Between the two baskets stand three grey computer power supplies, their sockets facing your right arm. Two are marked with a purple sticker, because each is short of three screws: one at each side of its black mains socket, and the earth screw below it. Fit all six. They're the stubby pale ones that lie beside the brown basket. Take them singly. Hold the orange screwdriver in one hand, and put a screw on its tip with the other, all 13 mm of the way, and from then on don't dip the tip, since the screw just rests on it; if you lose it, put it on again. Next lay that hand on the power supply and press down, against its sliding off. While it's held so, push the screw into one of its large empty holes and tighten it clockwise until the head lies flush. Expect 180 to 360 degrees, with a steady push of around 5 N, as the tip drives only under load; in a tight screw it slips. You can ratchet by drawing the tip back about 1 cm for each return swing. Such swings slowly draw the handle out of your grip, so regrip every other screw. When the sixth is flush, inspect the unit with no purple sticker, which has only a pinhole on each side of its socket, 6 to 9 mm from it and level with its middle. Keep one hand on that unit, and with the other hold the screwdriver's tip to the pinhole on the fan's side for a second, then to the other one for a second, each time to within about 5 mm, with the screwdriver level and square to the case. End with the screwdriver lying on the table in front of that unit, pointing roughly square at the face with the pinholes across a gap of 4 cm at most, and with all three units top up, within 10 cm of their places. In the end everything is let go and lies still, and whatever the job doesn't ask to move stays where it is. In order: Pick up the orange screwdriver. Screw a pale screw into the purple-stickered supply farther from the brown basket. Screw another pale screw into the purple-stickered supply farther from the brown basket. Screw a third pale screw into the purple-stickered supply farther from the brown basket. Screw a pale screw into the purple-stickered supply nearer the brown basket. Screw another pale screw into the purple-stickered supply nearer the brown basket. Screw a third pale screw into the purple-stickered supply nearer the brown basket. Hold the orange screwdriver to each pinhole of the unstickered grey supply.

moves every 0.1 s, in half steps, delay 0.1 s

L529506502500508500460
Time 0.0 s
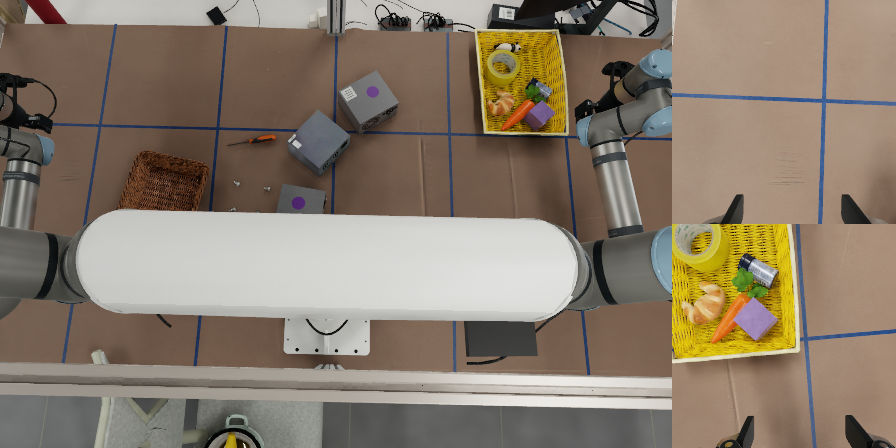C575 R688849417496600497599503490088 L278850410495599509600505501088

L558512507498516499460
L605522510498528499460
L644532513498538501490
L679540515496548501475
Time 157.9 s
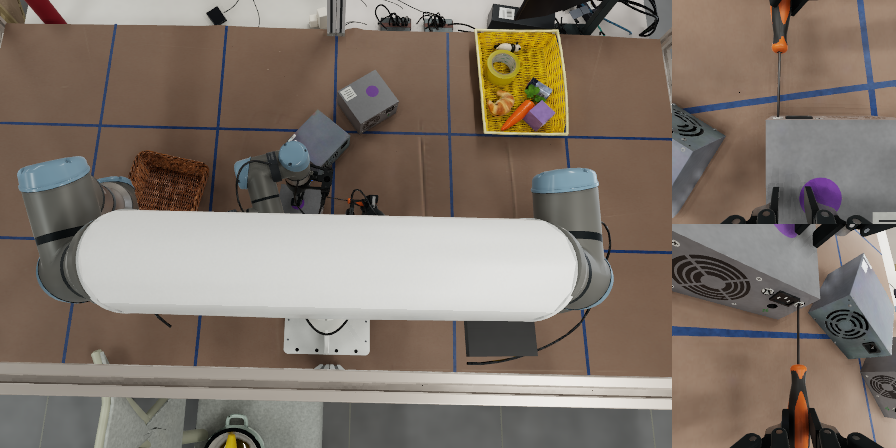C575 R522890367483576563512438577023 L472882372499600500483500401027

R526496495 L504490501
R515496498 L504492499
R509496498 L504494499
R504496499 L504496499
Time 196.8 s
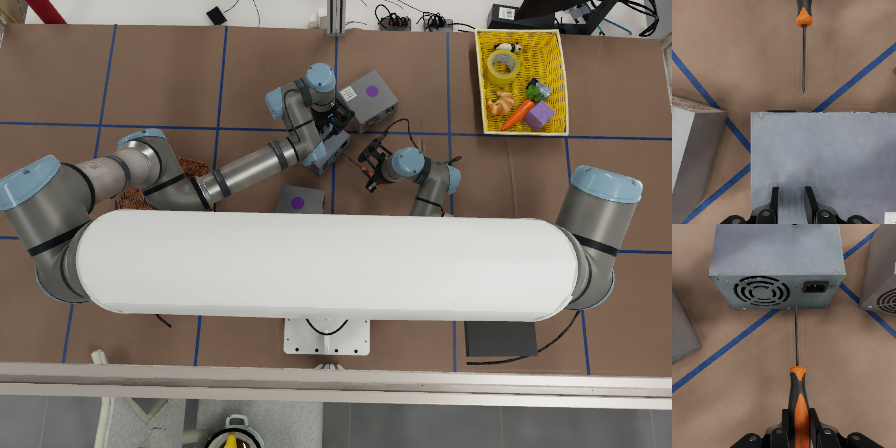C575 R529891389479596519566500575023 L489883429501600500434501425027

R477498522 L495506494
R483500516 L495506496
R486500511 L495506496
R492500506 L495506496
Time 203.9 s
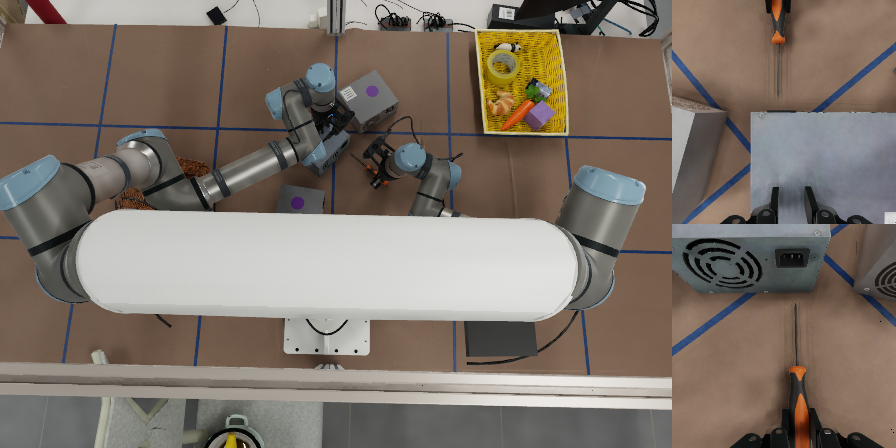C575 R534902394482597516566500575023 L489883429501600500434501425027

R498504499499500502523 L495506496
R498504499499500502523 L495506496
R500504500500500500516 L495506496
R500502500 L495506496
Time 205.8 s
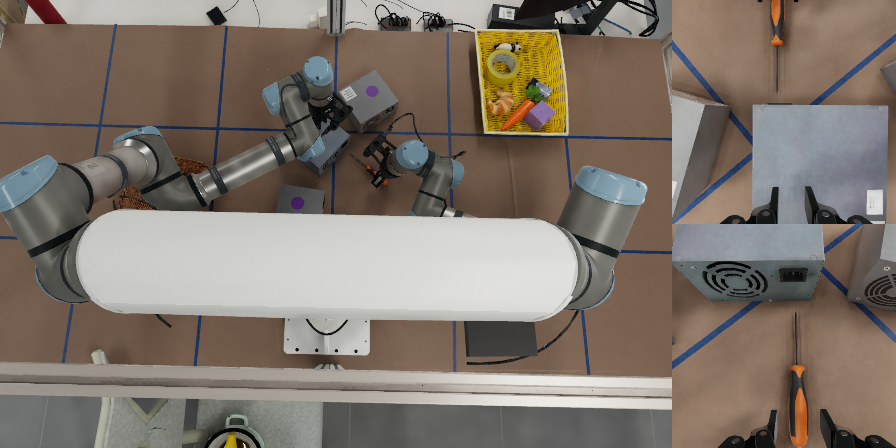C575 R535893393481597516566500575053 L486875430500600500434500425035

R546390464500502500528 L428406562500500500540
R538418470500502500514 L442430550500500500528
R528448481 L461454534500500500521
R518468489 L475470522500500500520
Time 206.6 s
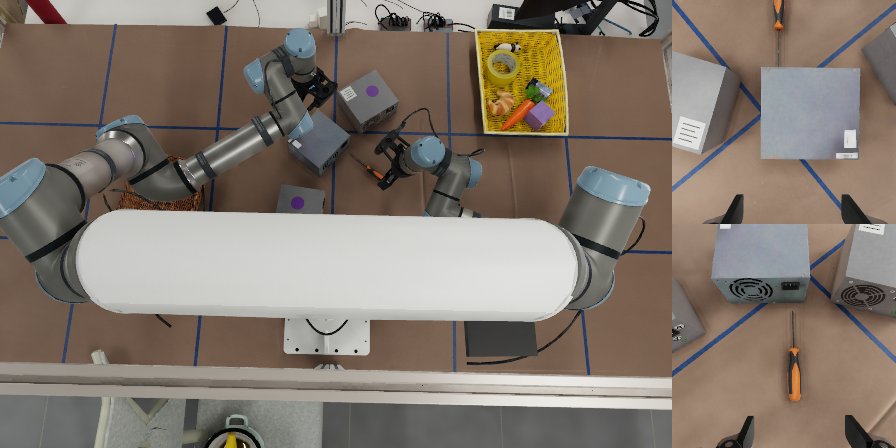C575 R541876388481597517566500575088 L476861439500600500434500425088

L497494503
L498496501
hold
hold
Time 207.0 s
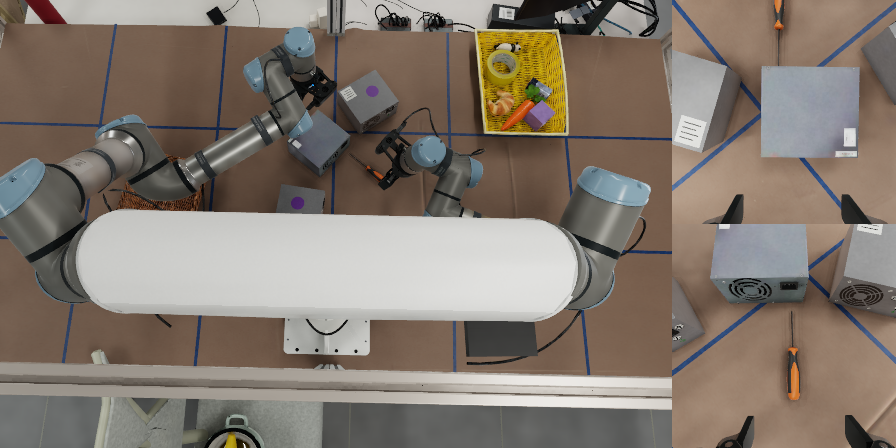C575 R541875388481597517567500575088 L476860440500600500434500425088

hold
hold
hold
hold
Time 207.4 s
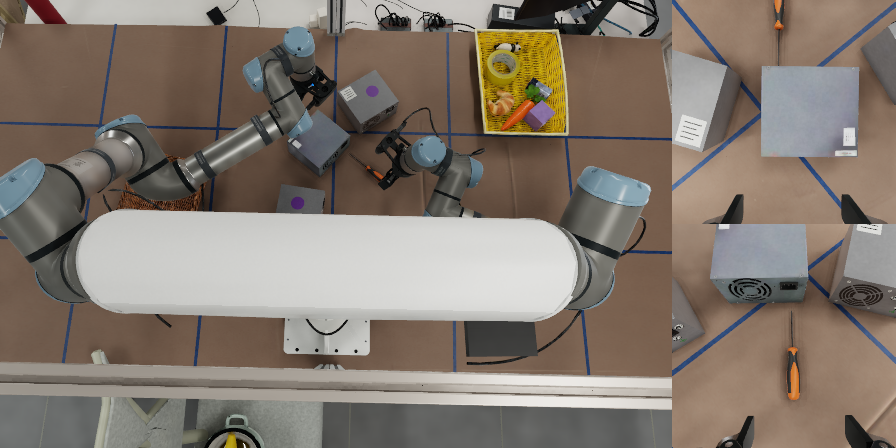C575 R541875388481597517567500575088 L475860440500600500434500425088

hold
hold
hold
hold
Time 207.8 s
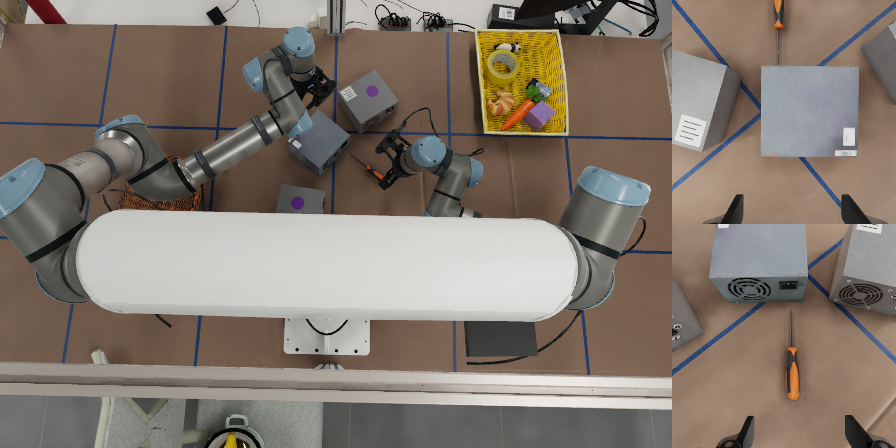C575 R542875388482597517567500575088 L475860440500600500434500425088

hold
hold
hold
hold
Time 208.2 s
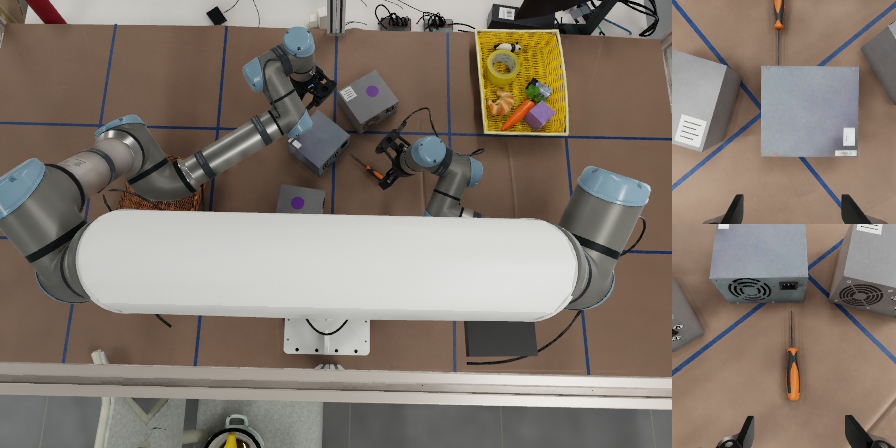C575 R541875388481597517567500575088 L475860440500600500434500425088

done
